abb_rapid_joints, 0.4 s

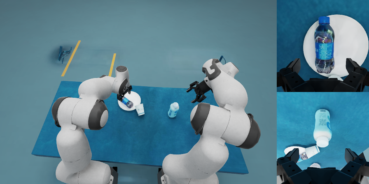R joints -22 10 -5 -113 29 98 -2, 489 -371 252, -11 58 -81, -98 -18 1, 85. L joints -7 19 -8 -119 4 138 -112, 567 102 126, 0 1 -100, 76 -65 0, 85. Camera -84 -15 1134, 57 1 -82, 1 -100 -1
T_ROB_R: MoveAbsJ [-22.3,10.0,-4.5,-112.8,28.5,97.6,-2.5], vmax, fine, tool0;
T_ROB_R: g_MoveTo 85.0;
T_ROB_L: MoveAbsJ [-7.2,19.1,-7.8,-119.2,4.4,137.9,-112.0], vmax, fine, tool0;
T_ROB_L: g_MoveTo 85.0;

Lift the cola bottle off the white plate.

T_ROB_L: MoveAbsJ [-7.9,19.5,-7.4,-118.5,4.9,137.9,-113.6], vmax, fine, tool0;
T_ROB_L: g_MoveTo 84.6;
